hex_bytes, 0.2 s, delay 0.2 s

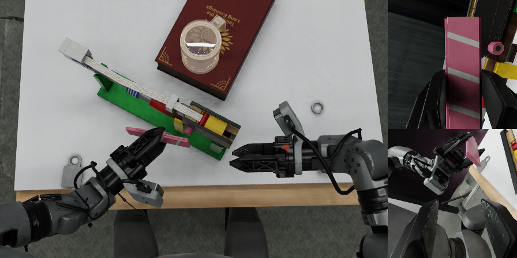R 74 732 86, -98 22 -1, 19 86 47, 42. L -58 773 131, 72 9 68, 13 95 -27, 31. Camera 952, 0 98 18, 100 0 0

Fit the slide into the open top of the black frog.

8017FE8048008008007B77428337B2790802655FE9
